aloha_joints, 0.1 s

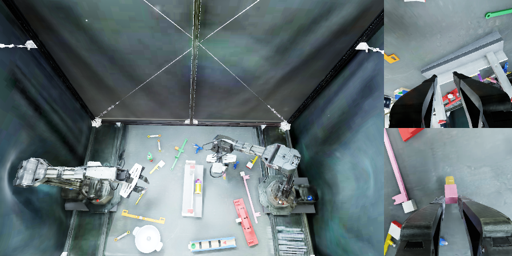R joints -33 17 14 18 87 -115, 107 -177 80, -48 -23 -84, 12 94 -32, 14. L joints 2 -38 50 1 51 -151, 7 214 168, 2 -45 -89, 88 -41 22, 18. Camera -219 19 1244, 45 -2 -89, 1 -100 2
[0.043, -0.659, 0.868, 0.011, 0.897, -2.635, 0.29, -0.568, 0.295, 0.236, 0.310, 1.517, -2.009, 0.22]

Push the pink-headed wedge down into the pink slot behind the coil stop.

[0.043, -0.659, 0.868, 0.011, 0.897, -2.635, 0.29, -0.449, 0.211, 0.272, 0.170, 1.472, -1.885, 0.00]
